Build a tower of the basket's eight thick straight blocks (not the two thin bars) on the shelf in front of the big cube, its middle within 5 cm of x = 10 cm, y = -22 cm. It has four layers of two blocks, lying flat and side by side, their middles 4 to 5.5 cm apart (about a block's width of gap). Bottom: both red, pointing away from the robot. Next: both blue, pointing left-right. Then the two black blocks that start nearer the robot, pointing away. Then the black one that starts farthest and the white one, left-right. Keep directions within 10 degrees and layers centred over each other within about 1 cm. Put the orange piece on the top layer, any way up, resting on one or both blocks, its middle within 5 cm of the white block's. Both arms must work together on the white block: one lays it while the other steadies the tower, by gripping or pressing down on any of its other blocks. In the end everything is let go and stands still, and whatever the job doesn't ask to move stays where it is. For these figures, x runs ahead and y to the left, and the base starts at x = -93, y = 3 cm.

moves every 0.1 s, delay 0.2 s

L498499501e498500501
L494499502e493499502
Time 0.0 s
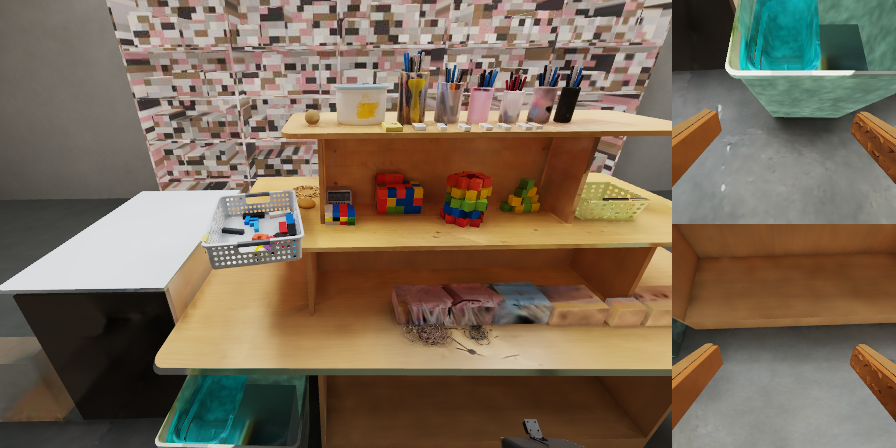C527 R610701359502574567600500497072e614650233 L400708348501575566600502497072e392651222 E500527

L488496504e485498503
L481492507501500499500e478496505
L474489510e470494507
L469485511501500499500e464491509
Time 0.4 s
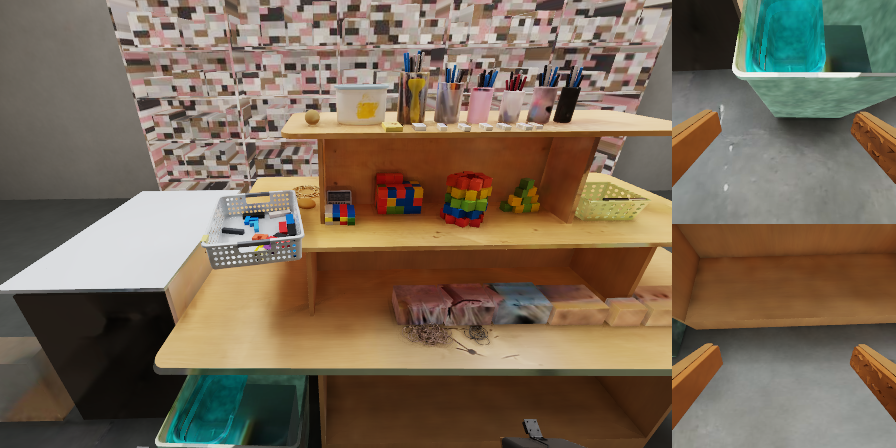C527 R610701359502574567600500497072e614650233 L397707349502575566600501497072e387650224 E500527

L465479514e458487511
L461474516502500500500e453483513
L459468517502500499500e449477514
L458463517501500499500e446471516
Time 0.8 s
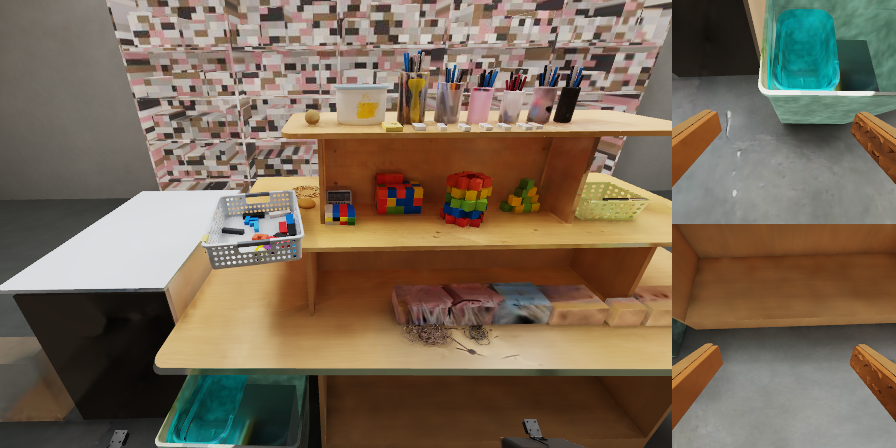C527 R610701359502574567600500497072e614650233 L384699354503574567600499496072e371645228 E500527

L458456519502500500500e446465518
L459450519502501500500e446458518
L461445518501501499500e447451519
L464440516e451444519
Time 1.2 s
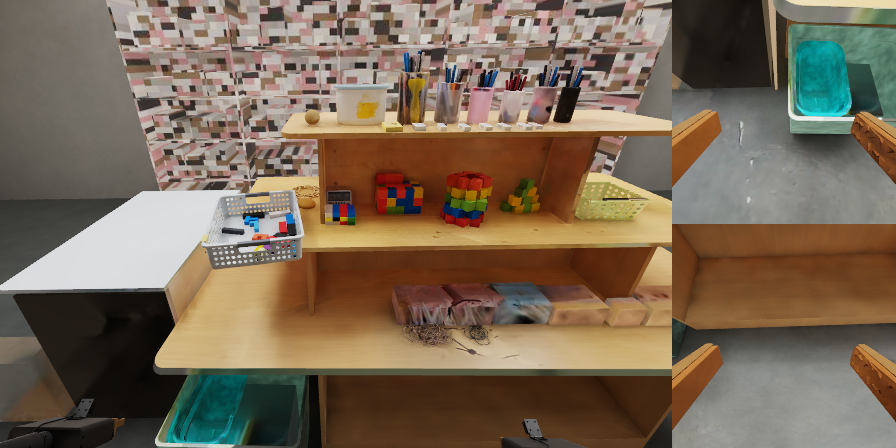C527 R610701359502574567600500497072e614650233 L365679363506572569600496496072e345628237 E500527

L468435514e454437518
L473433512499500500500e460432517
L478431509e466427515
L483428506499500501500e473423511
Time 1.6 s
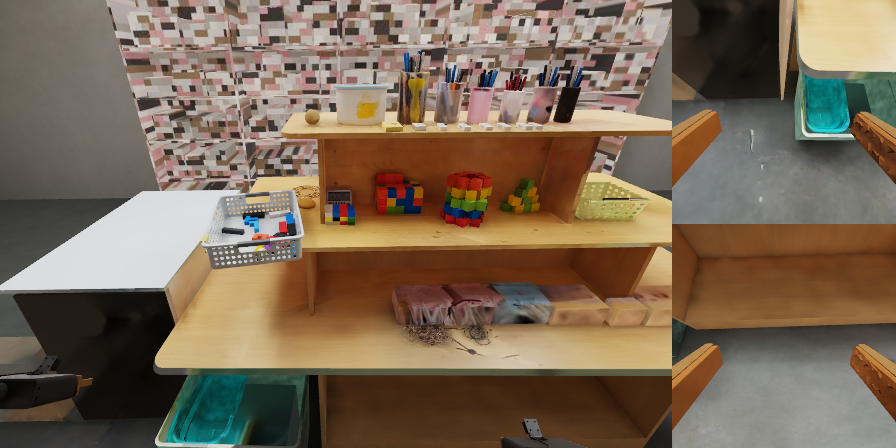C527 R610701359502574567600500497072e614650233 L352652369508573568600494495072e326602244 E500527

L488430501498499501500e480420509
L492431499498498501500e488419506
L497435495497498502500e496420504
L501438492497498502500e503421500
